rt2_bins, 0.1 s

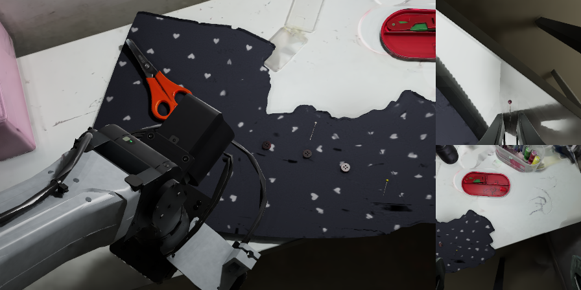R 279 -271 312, 47 1 -88, 3 -100 0, 98. L 159 124 13, 1 1 -100, -84 54 0, 12. Camera -1 3 708, 38 10 -92, 3 -100 -9

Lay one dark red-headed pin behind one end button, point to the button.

0 128 128 128 128 128 128 0 128 128 128 128 128 128 239
